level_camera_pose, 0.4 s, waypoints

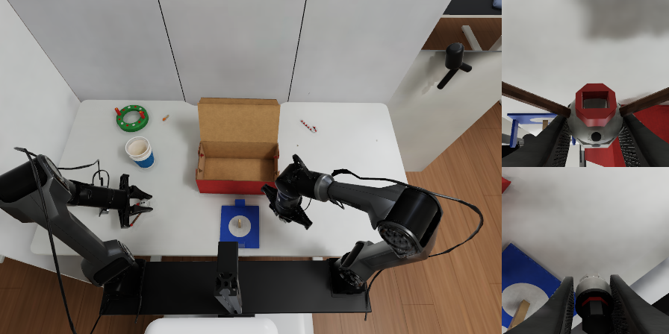R 104 832 292, 1 100 -4, 72 -3 -70, 25. L -308 876 345, 69 71 16, -19 -3 98, 34. Camera 933, 1 88 48, 100 -1 0
R526708323501600496572497430025 L423719336569571516481497598034

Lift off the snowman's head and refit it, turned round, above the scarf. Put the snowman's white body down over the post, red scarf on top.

R526708323501600496572497430019 L428713338538592508543475587030
